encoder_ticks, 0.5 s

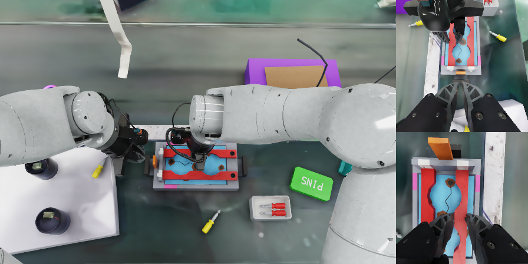R joints -149 79 129 -102 91 29 21, 369 1 47, 0 18 -98, 100 1 0, 24. L joints 118 70 -95 -119 -86 -2 -33, 336 143 117, 0 -34 -94, -100 -1 0, 5. Camera 96 -2 859, 38 0 -92, 1 -100 1
356,2948,3514,885,3085,2381,2293,24,3389,2843,965,697,1075,2024,1668,5

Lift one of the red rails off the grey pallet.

417,2897,3491,839,3061,2372,2330,12,3389,2843,965,697,1075,2024,1668,4
